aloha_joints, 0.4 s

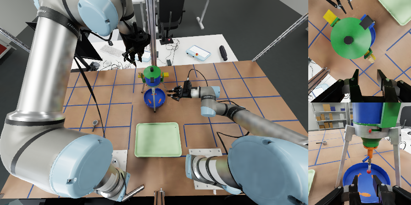R joints 76 -79 128 -144 -24 -84, 533 -115 200, 26 87 -42, 96 -29 -1, 32. L joints -104 -116 -43 -109 91 121, 616 90 446, 4 0 -100, -70 71 -3, 40. Camera 182 -19 813, 41 4 -91, -2 -100 -5
[-1.818, -2.026, -0.745, -1.899, 1.591, 2.112, 0.45, 1.329, -1.370, 2.226, -2.522, -0.416, -1.461, 0.37]

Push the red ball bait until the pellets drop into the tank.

[-1.606, -1.966, -0.828, -1.870, 1.582, 2.323, 0.46, 1.414, -0.916, 2.311, -3.532, -0.512, -0.783, 0.36]
